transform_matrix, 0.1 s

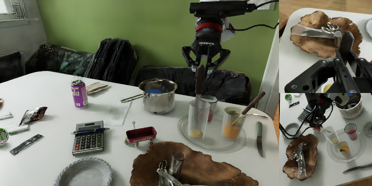R 493 132 250, -35 65 -67, 87 50 3, 20. Camera 229 557 428, 71 -56 -43, -63 -78 -3
matrix: -0.352 0.868 -0.351 0.493 0.574 0.496 0.651 0.132 0.739 0.028 -0.673 0.250; gripper: 0.020

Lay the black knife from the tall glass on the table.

matrix: -0.333 0.885 -0.325 0.486 0.639 0.465 0.613 0.141 0.694 -0.004 -0.720 0.329; gripper: 0.000
